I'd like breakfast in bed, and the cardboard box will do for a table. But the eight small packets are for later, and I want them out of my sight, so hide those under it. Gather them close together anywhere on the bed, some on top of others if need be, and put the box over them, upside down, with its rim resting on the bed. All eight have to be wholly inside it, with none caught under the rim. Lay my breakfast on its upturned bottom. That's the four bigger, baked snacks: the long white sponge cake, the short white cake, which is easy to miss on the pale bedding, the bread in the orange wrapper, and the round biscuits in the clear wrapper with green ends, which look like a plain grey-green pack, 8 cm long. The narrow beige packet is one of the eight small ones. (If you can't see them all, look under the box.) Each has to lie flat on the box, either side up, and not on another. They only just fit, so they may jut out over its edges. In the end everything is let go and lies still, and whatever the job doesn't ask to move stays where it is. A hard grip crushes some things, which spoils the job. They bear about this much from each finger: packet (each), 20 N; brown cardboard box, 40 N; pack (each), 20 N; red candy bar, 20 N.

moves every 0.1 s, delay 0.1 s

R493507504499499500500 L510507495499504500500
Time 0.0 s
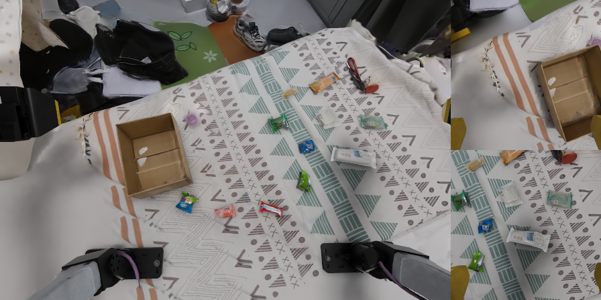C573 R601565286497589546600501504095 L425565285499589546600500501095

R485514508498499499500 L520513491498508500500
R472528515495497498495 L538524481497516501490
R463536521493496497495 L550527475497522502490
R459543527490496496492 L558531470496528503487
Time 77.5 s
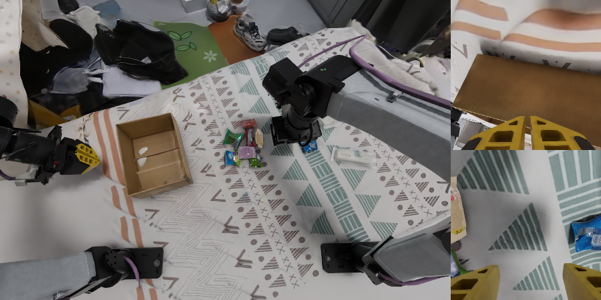C573 R554622293512599499599488509062 L426611275554584496470523592004

R550490493499497509500
R525494496501495506500
R508498497501494504500
R501498500502496503500
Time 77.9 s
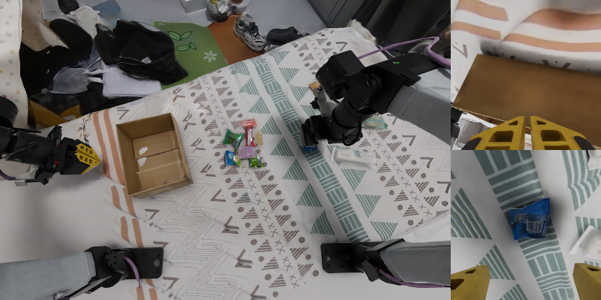C573 R568620292507600497599493508063 L426611275554584496470523592004

R500497501502497503500
R501497500502498502500
R501497500
R501497500
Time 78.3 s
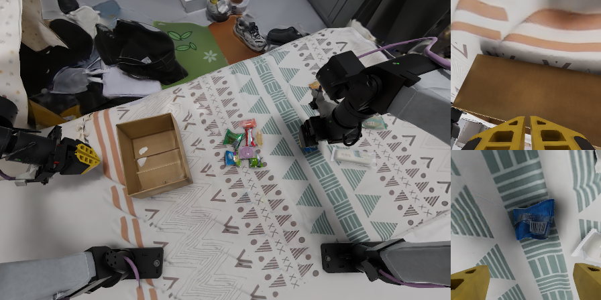C573 R567620292505600497599495511063 L426611275554584496470523592004

R501496500
R501498500
hold
hold
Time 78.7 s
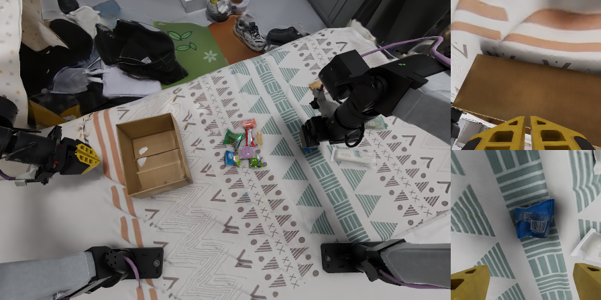C573 R567619292505600499599496512063 L426611275554584496470523592004

hold
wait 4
R501510500
R502520500
R503534500
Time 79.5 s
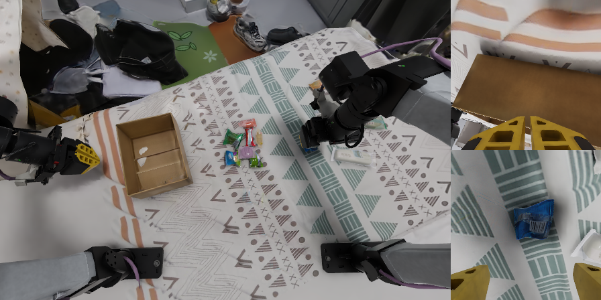C573 R568621291505600499599495511063 L426611275554584496470523592004

R503543502
R501542505
R499540507
R497530509
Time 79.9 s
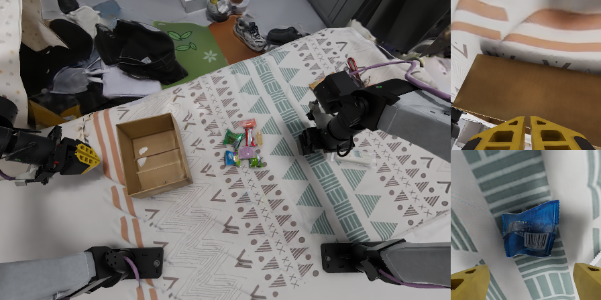C573 R569633289505600498599495511063 L426611275554584496470523592004

R497523508
R498515506501500500495
R499511503500500500495
R499509501499500499495
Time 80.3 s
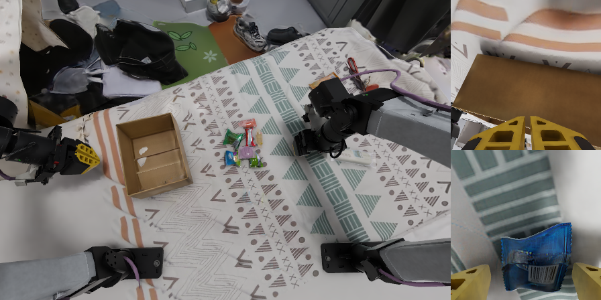C573 R568637291504600501599496511059 L426611275554584496470523592004

R500508500499500499495
R500508499498500499495
R500508498498500499495
R500506498498500499495
